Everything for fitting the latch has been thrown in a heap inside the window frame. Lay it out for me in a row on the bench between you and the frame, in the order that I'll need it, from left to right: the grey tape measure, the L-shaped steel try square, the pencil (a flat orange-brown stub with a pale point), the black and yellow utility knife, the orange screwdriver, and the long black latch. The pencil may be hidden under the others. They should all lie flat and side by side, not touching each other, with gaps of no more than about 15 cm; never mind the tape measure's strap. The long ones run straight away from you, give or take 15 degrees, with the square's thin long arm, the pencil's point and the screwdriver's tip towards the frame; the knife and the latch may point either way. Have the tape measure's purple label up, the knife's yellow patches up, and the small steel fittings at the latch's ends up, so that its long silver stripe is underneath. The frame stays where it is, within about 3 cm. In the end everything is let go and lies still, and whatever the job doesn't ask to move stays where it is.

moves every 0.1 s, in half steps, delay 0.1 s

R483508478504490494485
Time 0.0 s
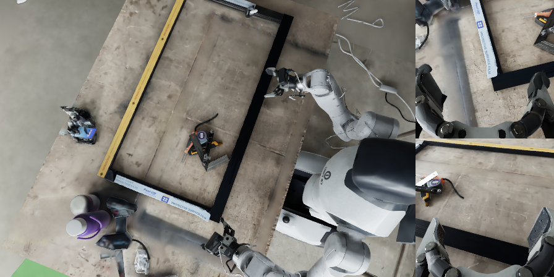C579 R564808375405528511511498599121e674831325 L500798211432556547558502582121e598808149

R463514455510482488485
R442520431516470480482
R428524416519464476489
R422524410521462476494
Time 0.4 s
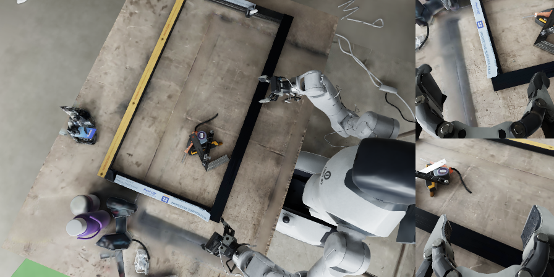C579 R556812365407538500495490599101e670830330 L500798211432556547558502582121e598808149

R422526408523462477500
R424526410523462475500
R424524410521462474500e415456560
R422522410521460476500e407448556
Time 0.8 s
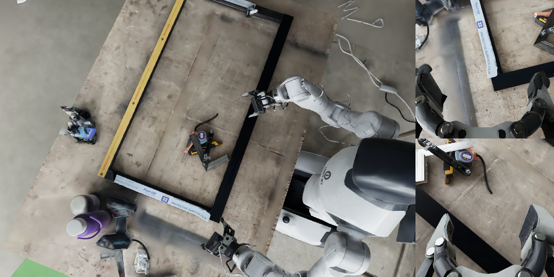C579 R541818346418555483466479592097e656825341 L500798211432556547558502582121e598808149

R424524412523462475500
R424524412523462475500
R420520408521460476500e384430507
R422522410521462476500e384418499
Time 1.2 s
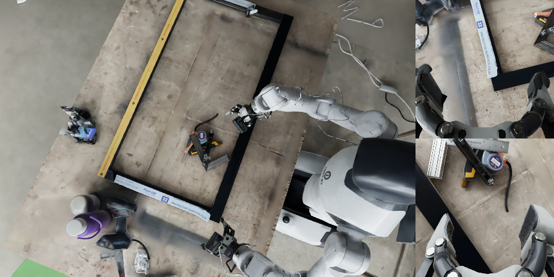C579 R524825326439574470435476572097e632812345 L500798211432556547558502582121e598808149

R424522416523464477500
R424522412521462474500
R424520412521464474500
R438514429516472480500e404390432
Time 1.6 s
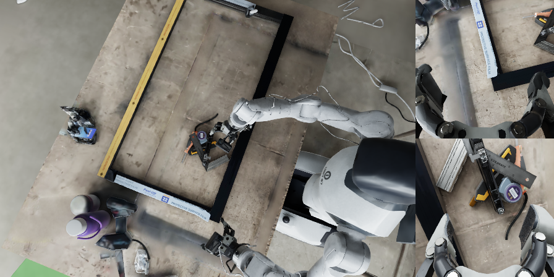C579 R511830311459586469417479551097e612798339 L500798211432556547558502582121e598808149

R451510443512478484500e428392432
R474506485512490492500
R492498498506498498500
R500500504
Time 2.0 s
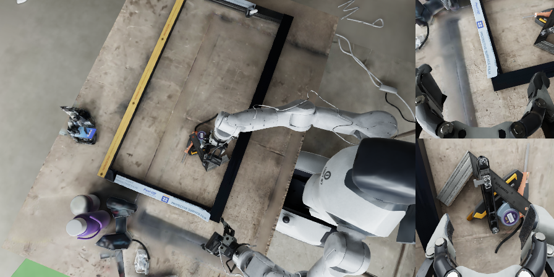C579 R503832301471591471409483539097e599782328 L500798211432556547558502582121e598808149

hold
hold
R500524500498502498493
R500546496496504498493
R502574490494506498500
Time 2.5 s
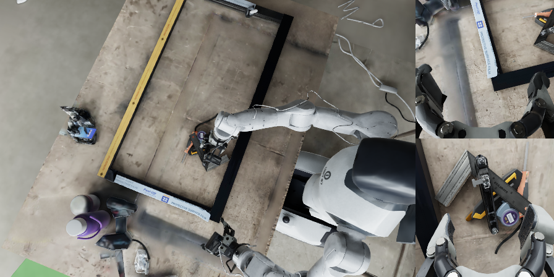C579 R502835301470591470410484540092e599783327 L500798211432556547558502582121e598808149

R502586486494506498500
R504582490496504496500e500508488
R502570494496504496500e494498486
R498550506
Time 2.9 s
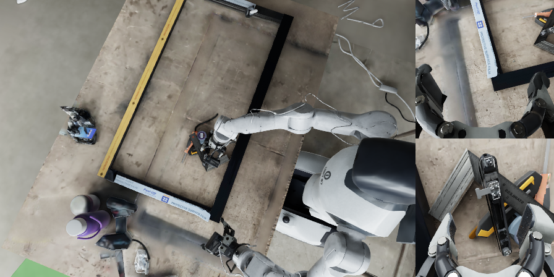C579 R503849299470590467411486543091e599786325 L500798211432556547558502582121e598808149

R498536506
R498518500
R500510500
R500498500500498500490
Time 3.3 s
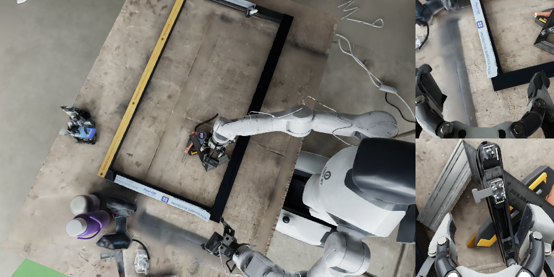C579 R502856300471590468411487544091e598785322 L500798211432556547558502582121e598808149

R502494502500498500490
R500492502500500502473
R500494500500500502478
R502500498500500500460e500492510
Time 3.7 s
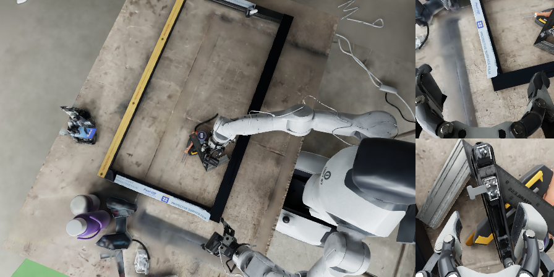C579 R502854300470590468411486544068e598785323 L500798211432556547558502582121e598808149

R502502498500500498460e498490506
R502504506504500498460
R500500502500500500466
R500500496498500500472
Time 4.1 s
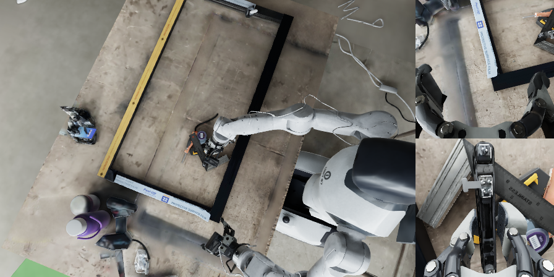C579 R502855300471590469411486544028e598784324 L500798211432556547558502582121e598808149

R500500498498500500472
R500500498500500500472
hold
R500484500
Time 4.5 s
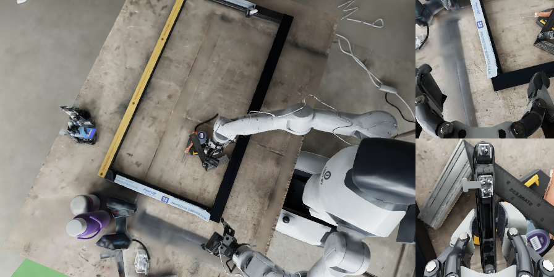C579 R502855300471590468411487544028e598784324 L500798211432556547558502582121e598808149

R500466500
R498444500
R498430500
R508424496
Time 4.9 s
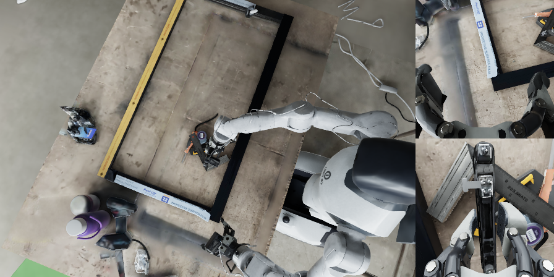C579 R504846300472591468411487544028e599784328 L500798211432556547558502582121e598808149

R516426492
R522440489
R524454489e513486542
R514476492e507486528
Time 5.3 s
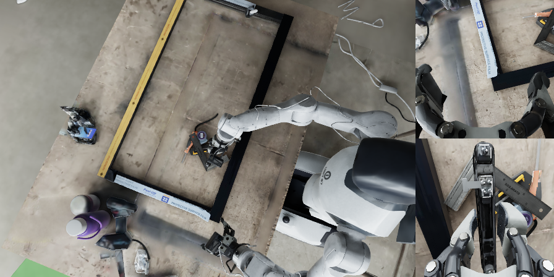C579 R508834297471590467411488544028e601783335 L500798211432556547558502582121e598808149

R502492506
hold
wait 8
R532504505502482500490
R562510511502464498490
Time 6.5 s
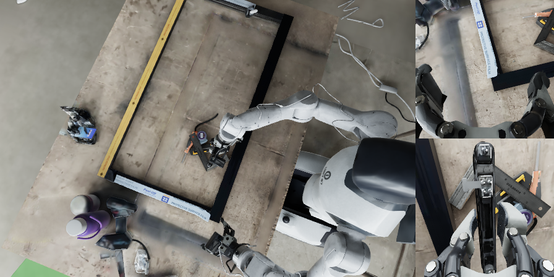C579 R510833298472590467409486539028e604781340 L500798211432556547558502582121e598808149

R596524522504448494490
R615528525506436494490e530344587
R621526533508432496490
R645526553512420494490e516252520
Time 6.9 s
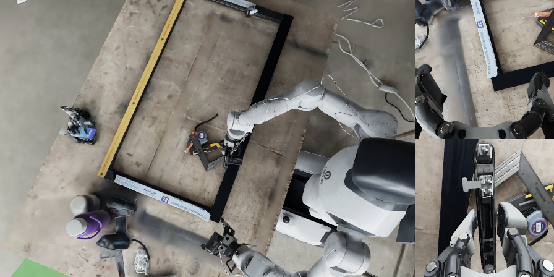C579 R524836296484590460401486509028e608774349 L500798211432556547558502582121e598808149

R678540588516410490490e528290513
R710546605516400484490e543338523
R736546610519390478490e551374529
R752544602519386476490e551398527
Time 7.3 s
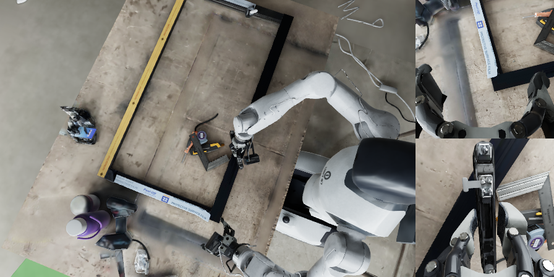C579 R538839298495592462406482470028e609751351 L500798211432556547558502582121e598808149

R754542590517384474490e546410517
R734536575515390476490e538420505
R687536556512412482490e522444497
R625536533508442490490
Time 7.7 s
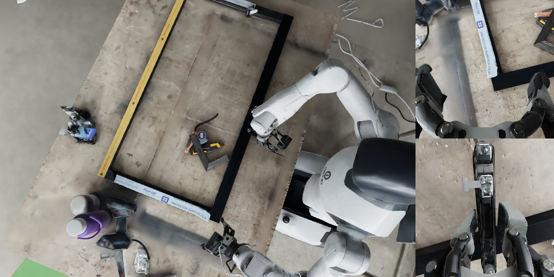C579 R577847310526594478445495416028e615738354 L500798211432556547558502582121e598808149

R566546508504470498490
R540556499502488498490
R520550496
R512536496
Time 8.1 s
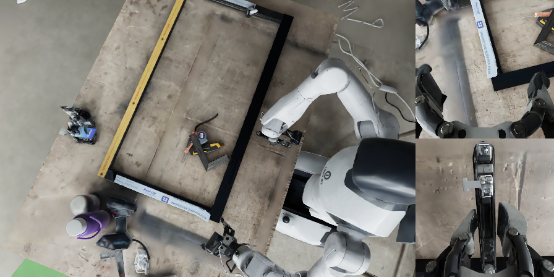C579 R591857312532594487464499407028e615738354 L500798211432556547558502582121e598808149

R502522498
R498514500
R498508500500500500517e492498490
R498506500500500500517e492496490
